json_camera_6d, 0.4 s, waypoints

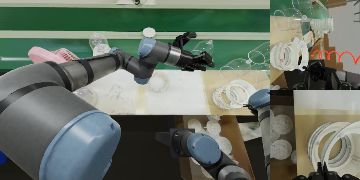R 617 87 616, -2 7 100, 1 -100 7, 4. L 330 -105 505, 95 20 23, 27 -20 -94, 40. Camera 758, 1 -33 -94
{"right": {"position": [0.617, 0.087, 0.616], "rotation": [-1.000, -0.010, -0.014, 0.009, -0.997, 0.074], "gripper": 0.004}, "left": {"position": [0.330, -0.105, 0.505], "rotation": [0.140, -0.959, 0.245, 0.266, -0.202, -0.942], "gripper": 0.040}}

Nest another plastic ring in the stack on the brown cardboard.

{"right": {"position": [0.617, 0.099, 0.651], "rotation": [-1.000, -0.005, -0.011, 0.005, -0.998, 0.069], "gripper": 0.000}, "left": {"position": [0.329, -0.105, 0.505], "rotation": [0.138, -0.959, 0.247, 0.270, -0.204, -0.941], "gripper": 0.040}}
